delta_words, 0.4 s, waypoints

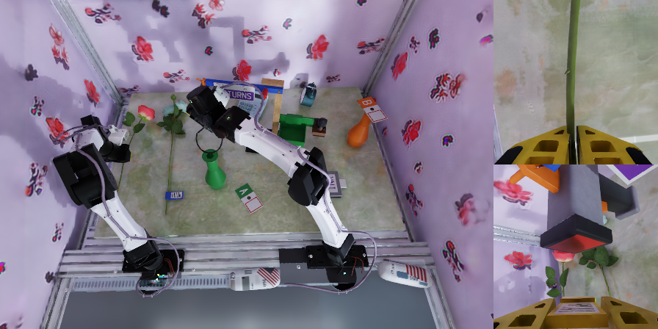R -175 672 610, -44 52 73, 65 74 -14, 29. L -498 893 564, 6 95 30, 100 -4 -7, 4. Camera 942, -2 86 51, 100 2 0

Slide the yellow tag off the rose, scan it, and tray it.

R close 11 L right 1 down 9 away 4 tipaway 1 tipright 1 close 4
